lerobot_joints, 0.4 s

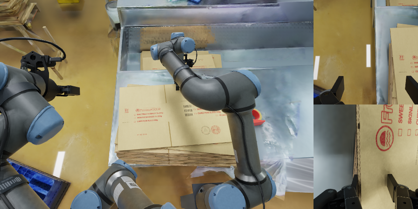R joints -73 -140 -56 -107 99 101, 636 -154 158, -58 -2 -82, -82 -4 58, 44. L joints -44 -53 -111 -84 71 41, 373 326 518, 47 1 -88, 1 -100 0, 87. Camera 10 2 1047, 49 -2 -87, -4 -100 0
{"right_j1.pos": -72.6, "right_j2.pos": -140.4, "right_j3.pos": -56.2, "right_j4.pos": -107.4, "right_j5.pos": 98.7, "right_j6.pos": 101.4, "right_grip.pos": 50, "left_j1.pos": -44.5, "left_j2.pos": -53.3, "left_j3.pos": -111.3, "left_j4.pos": -84.2, "left_j5.pos": 70.7, "left_j6.pos": 40.8, "left_grip.pos": 100}

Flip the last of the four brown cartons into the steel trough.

{"right_j1.pos": -72.4, "right_j2.pos": -135.4, "right_j3.pos": -51.5, "right_j4.pos": -116.5, "right_j5.pos": 98.4, "right_j6.pos": 101.8, "right_grip.pos": 0, "left_j1.pos": -44.5, "left_j2.pos": -53.3, "left_j3.pos": -111.3, "left_j4.pos": -84.2, "left_j5.pos": 70.7, "left_j6.pos": 40.8, "left_grip.pos": 100}
